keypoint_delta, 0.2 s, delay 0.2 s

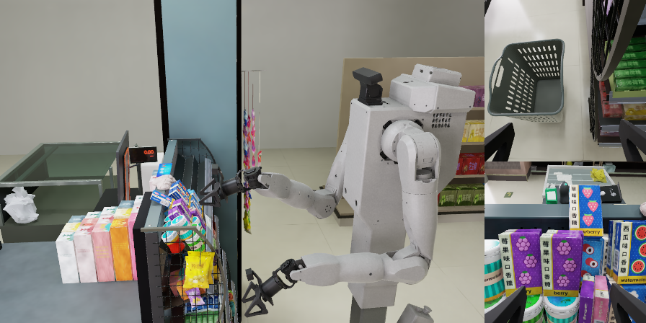R -149 674 1455, -93 36 -3, -5 -4 100, 71. L 15 1007 1250, -77 62 -16, -9 14 99, 89. Base. Camera 846, 0 34 94, 100 0 0

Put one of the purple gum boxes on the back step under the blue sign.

R487497492501512506508507515 B500500500
